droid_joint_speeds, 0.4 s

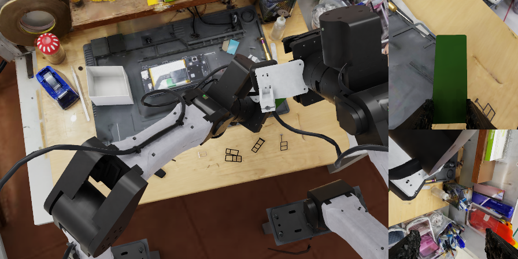R joints 6 55 67 -59 -1 -91, 261 -208 277, 69 9 -72, 72 8 69, 56. L joints -54 111 72 -14 16 -11, 247 -181 72, 11 -63 -77, -78 -54 32, 29. Camera -3 -2 868, 29 -2 -96, -23 -97 -5

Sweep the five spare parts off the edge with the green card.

[0.89, -0.17, -0.34, 0.04, 0.62, 0.67, 0.40, 0.37, -0.01, 0.04, -0.34, 0.59, 0.44, 0.76]
